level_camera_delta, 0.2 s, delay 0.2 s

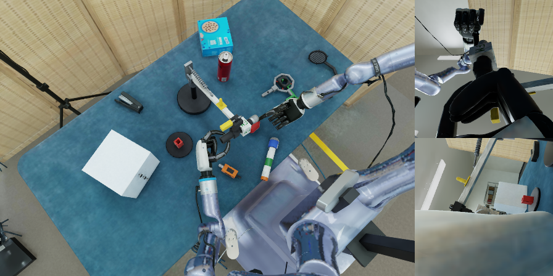R 202 772 317, -98 -20 -7, -21 97 11, 68, tips -29 83 127, -43 137 141, -31 76 72, -48 78 65, -63 79 55. L 65 759 235, 79 -33 52, -58 -9 81, 27, tips 10 94 114, 31 116 139, 28 79 84, 44 75 72, 59 76 62. Camera 920, 0 96 30, 100 0 0

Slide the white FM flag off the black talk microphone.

R468492478468517472500i500500500 L500500500500500500474t500500500i500500500
